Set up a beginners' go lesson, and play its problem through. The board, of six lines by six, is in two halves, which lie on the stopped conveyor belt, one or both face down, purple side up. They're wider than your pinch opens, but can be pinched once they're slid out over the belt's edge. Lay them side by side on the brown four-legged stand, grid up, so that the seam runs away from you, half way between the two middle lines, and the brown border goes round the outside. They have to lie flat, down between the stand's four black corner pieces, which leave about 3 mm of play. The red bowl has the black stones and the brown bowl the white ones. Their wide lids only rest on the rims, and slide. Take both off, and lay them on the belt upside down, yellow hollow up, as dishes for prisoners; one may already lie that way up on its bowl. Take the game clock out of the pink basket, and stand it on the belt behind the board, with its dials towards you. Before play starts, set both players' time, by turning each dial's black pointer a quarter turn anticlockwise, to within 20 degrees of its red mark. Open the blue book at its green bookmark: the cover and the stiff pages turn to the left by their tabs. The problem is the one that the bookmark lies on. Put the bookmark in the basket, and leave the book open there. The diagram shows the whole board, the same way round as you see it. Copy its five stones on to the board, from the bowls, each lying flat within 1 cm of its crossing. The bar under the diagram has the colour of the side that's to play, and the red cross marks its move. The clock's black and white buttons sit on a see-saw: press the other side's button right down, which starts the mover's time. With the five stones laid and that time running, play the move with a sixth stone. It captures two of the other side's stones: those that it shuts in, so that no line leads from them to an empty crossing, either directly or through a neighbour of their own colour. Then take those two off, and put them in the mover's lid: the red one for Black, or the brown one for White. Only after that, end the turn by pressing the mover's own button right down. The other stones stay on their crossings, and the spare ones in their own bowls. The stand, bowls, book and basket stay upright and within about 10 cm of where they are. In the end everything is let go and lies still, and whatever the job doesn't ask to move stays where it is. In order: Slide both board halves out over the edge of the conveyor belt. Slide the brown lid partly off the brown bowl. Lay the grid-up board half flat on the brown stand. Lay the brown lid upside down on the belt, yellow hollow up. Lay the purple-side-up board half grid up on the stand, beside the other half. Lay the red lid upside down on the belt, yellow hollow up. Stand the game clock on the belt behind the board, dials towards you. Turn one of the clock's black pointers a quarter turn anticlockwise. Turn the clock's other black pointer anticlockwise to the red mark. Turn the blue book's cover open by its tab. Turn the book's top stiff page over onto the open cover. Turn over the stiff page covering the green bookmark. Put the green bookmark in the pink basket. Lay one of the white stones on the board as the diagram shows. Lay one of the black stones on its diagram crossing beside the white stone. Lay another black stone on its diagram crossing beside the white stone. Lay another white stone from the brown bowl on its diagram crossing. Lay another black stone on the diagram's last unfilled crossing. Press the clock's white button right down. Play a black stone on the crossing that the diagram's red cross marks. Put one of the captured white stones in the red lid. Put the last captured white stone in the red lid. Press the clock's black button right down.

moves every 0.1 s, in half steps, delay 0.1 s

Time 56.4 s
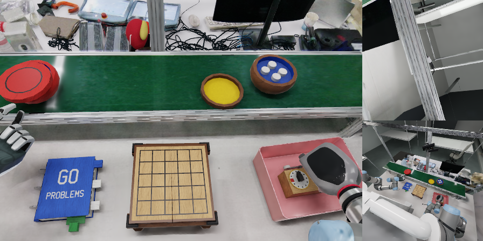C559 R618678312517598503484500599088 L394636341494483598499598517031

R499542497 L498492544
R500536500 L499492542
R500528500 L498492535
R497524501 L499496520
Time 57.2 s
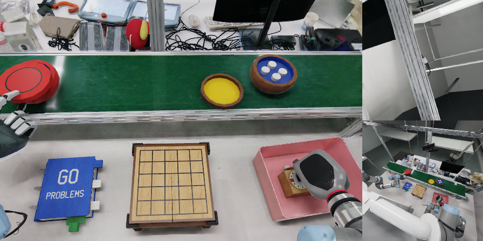C559 R618689312518598503484500599088 L394635350494483598499598517031

R498506499500500500460 L500500500500500500471
R497500501499500502460 L500500500500500500494
R498500499499500502460 L500500500500500500494
R498502499499500502460 L500500500500500500494
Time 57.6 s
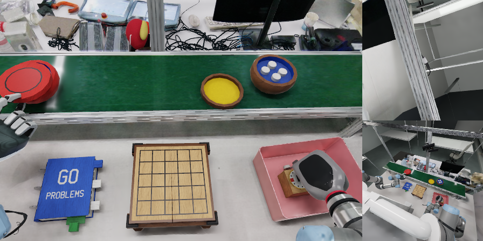C559 R618690312517598503484500599081 L394635350494483598499598517013

hold
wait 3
R500486500 L499484497
R500472500 L500468496
R499440502 L505452494505510507493
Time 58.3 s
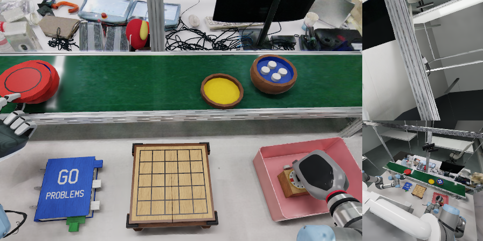C559 R618689312517599502484500599081 L394633350494483598499598517014

R502422505 L512448495511518514493
R503396508 L520458496522536531493
R504388511 L524470496528548543493
R490378515503496499490 L531480496535560555493
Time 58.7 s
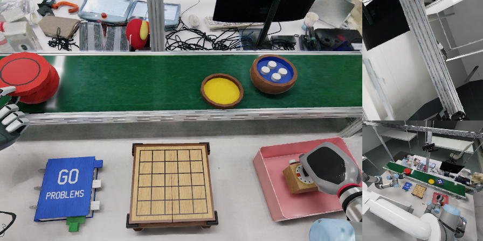C559 R618675312517599502483501599081 L396625349511475596490596527014

R479380516504492500490 L534480495538562559493
R440396521508478502490 L535480497545558563493
R411412527510466503490 L532482498547554564493
R375430531516454504490 L535486497549550567493
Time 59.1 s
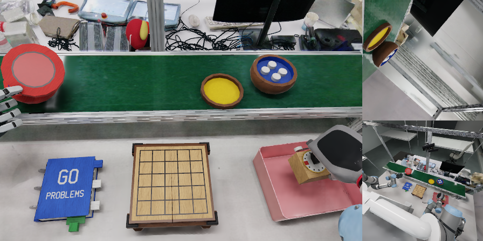C559 R611655315516598507475497597081 L402622348557466575472578556014

R366434531522452504490 L536488496548548569493
R360440530529452505490 L536490496553540569493
R360440530533454505490 L535490497555536570493
R359440532538460505490 L537494498556532571493
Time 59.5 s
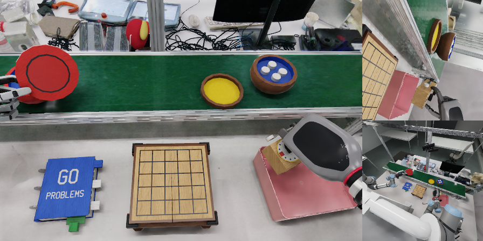C559 R587643321509596525448483584081 L409620348587479545466540585014

R361440531540464504490 L539496497558530572493
R361440531544470506490 L540500496561524571493
R361442531547474508490 L541502494563520572493
R360444530551482510490 L543506495561512571493
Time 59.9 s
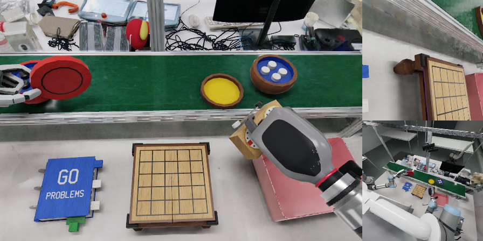C559 R564634326498589546433464565081 L415620348596505526474497596014

R361444531551486510490 L542508496559506570493
R361442531551494510490 L545514496559500565493
R360442530552498513490 L545516496555496564493
R369442530548504515490 L545520496553490560493
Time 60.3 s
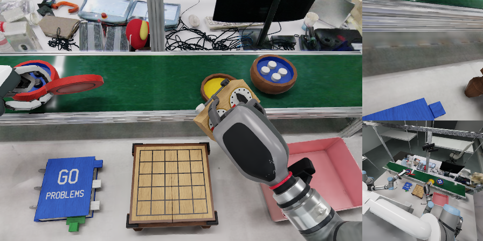C559 R535623332487566574431440541081 L423621347586539532492448585014

R377448526544506515490 L542524496549484558493
R412460519530506511490 L543528495545478554493
R444472514521504506490 L540530496541474552493
R479484507510502503490 L543534495536470549493
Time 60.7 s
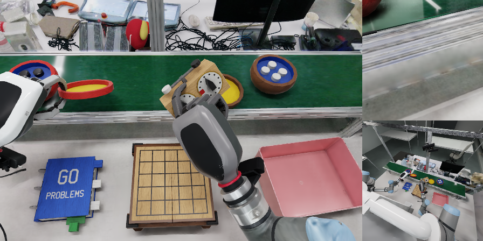C559 R515615336485545588438427527081 L431625346564554554508425565014

R489490504 L542538496532466547493
R499492502 L538550496524470537493
R499496502 L529562496518476527493
R499496502 L514558498509488513493
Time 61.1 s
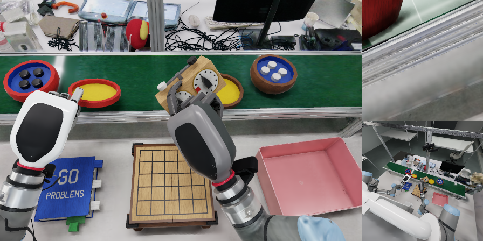C559 R513614337486542590438425525081 L438633346536555575519417553014

R501496503 L508548497504494506493
R501496503 L503526499500500500527
R502496501 L504512497500500500527
L503502499500500500513
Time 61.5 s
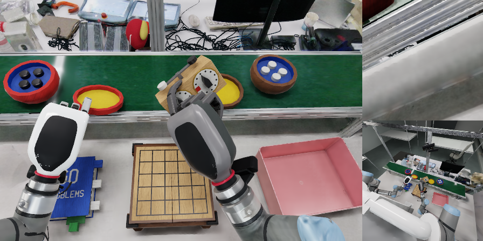C559 R513614337486542590439425525081 L439641346531555578520416551019

L501500498500500500506
L501502498500500500505
L501500498500500500505
L503500499500500500505
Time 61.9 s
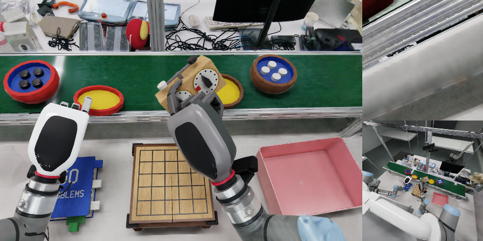C559 R513614337486542590439425525081 L439641346530555578520416551025

L502514501500500500509
L502528501500500500509
L501544503500500500513
L502548501500500500512
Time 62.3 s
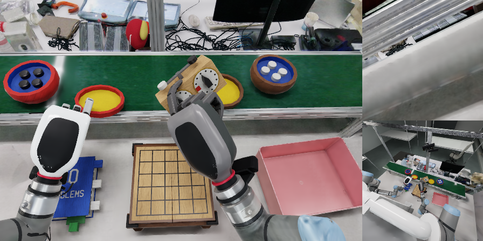C559 R513614337486542590439425525081 L439644346531555578520416551031

L502546501500500500513
L502540501500500500510
L505524489500500500507
L507510477500500500505
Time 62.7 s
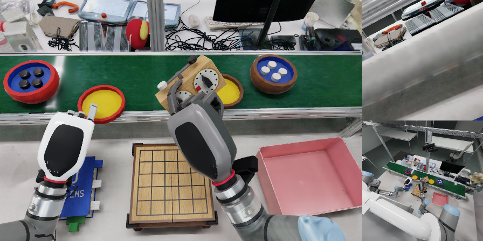C559 R513614337486542590439425525081 L440651346531555578520416551041

L513500455500500500505
L516496445500500500505
L521488453500500500505
L523476467500500500505
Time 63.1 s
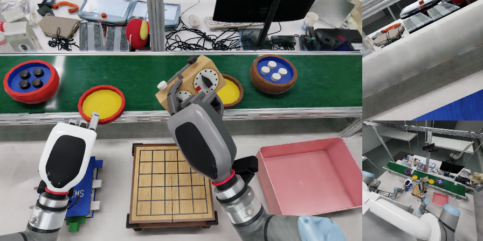C559 R513614337486542590439425525081 L442652338531555578520416551041

L523468489500500500505
L521466502500500500505
L513478529500500500505
L503488548
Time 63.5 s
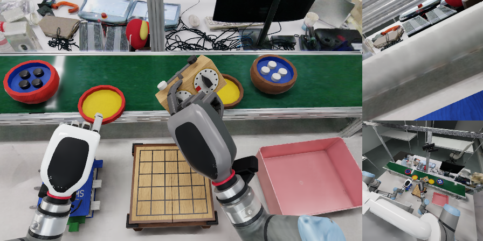C559 R513614337486542590439425525081 L446647336531555578520416551041

L496498558
L496500554
L496500549
L496500549
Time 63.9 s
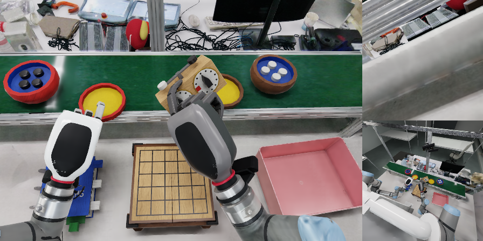C559 R513614337486542590439425525081 L446646346531555578520416551041

L496500545
L496500538
L498500521
L497500510
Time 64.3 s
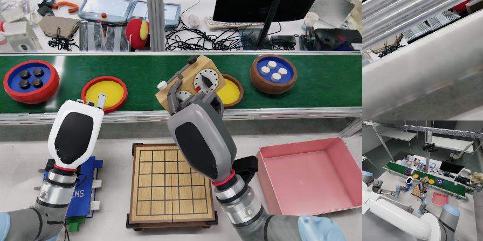C559 R513614337486542590439425525081 L446646353531555578520416551041

hold
hold
L499494488
L500488473
L503454468
